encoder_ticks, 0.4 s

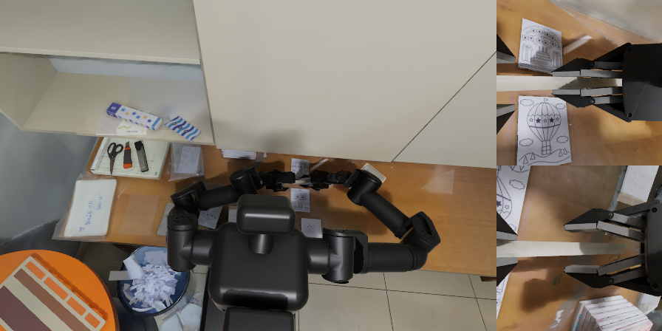R joints -28 -75 45 -115 -18 3 45, 402 -203 106, 22 66 -72, 93 9 37, 17. L joints -43 20 -65 -126 -4 72 -35, 390 -119 117, 34 -62 -71, -93 -9 -37, 42. Camera -176 37 1209, 51 2 -86, 7 -100 2
1727,1194,2563,742,1847,2080,2556,17,1563,2276,1311,618,2005,2871,1654,42

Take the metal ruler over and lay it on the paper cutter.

1726,1193,2562,742,1847,2080,2556,0,1565,2264,1306,644,2002,2853,1662,44
